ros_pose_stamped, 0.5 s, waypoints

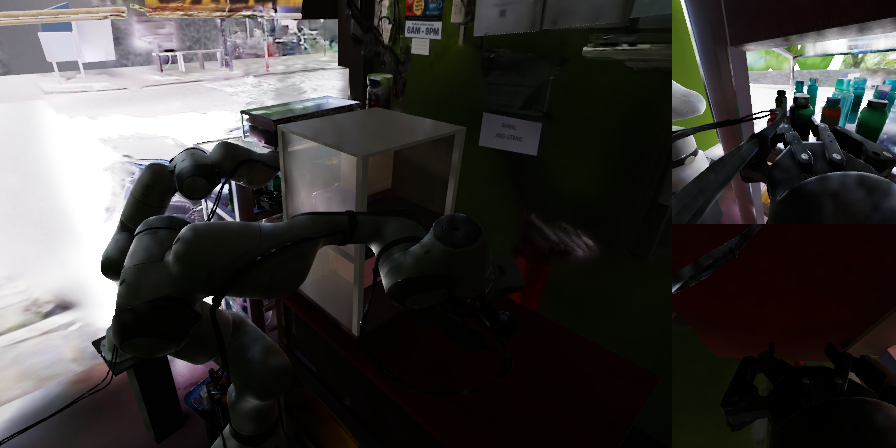R 348 -657 96, 50 0 -87, 2 100 1, 87. L 498 295 61, -32 95 1, 95 32 0, 37. Camera -330 -889 677, 64 61 -46, 69 -72 0
right_pose: {position: {x: 0.3482, y: -0.6570, z: 0.0957}, orientation: {x: 0.009, y: 0.966, z: 0.002, w: 0.259}}
right_gripper: {position: 0.0873}
left_pose: {position: {x: 0.4980, y: 0.2947, z: 0.0615}, orientation: {x: -0.409, y: -0.574, z: -0.413, w: 0.577}}
left_gripper: {position: 0.0368}

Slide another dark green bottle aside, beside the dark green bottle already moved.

left_pose: {position: {x: 0.4805, y: 0.2991, z: 0.0546}, orientation: {x: -0.387, y: -0.590, z: -0.389, w: 0.593}}
left_gripper: {position: 0.0000}
